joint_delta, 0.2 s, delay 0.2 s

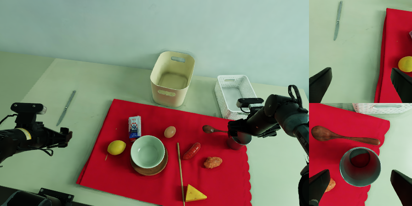R joints -3 101 -70 1 56 -14, 357 -318 111, 15 1 -99, 18 -98 2, 100. L joints -3 46 -36 9 55 -15, 192 314 198, 53 11 -84, 15 -99 -3, 99. Camera 5 -45 694, 59 11 -80, 18 -98 0

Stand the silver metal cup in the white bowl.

L723467522439409597501
